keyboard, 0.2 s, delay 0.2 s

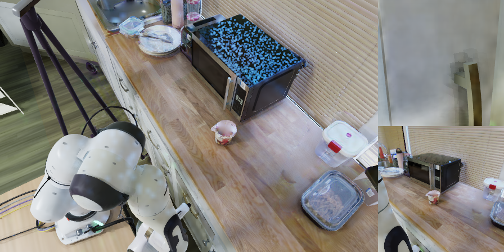R -7 1128 347, 53 53 66, -49 83 -28, 13. Camera 983, 0 82 57, 100 0 0

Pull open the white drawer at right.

> a9 s5 x13
